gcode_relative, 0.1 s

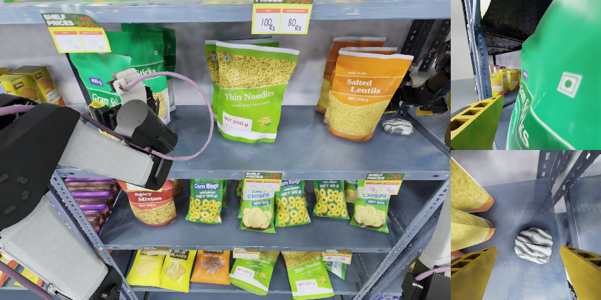R 523 -489 71, 55 -3 -83, -8 -100 -2, 94. L 351 315 195, 63 74 22, 75 -66 5, 75. Camera -137 47 427, 79 3 -62, 2 -100 -1

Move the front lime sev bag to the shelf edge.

T1 G91 G1 X-0.2 Y0.1 Z-0.5 A0.0 B0.0 C0.0 S94.4
T2 G91 G1 X0.0 Y0.0 Z0.0 A0.0 B0.0 C0.0 S75.6
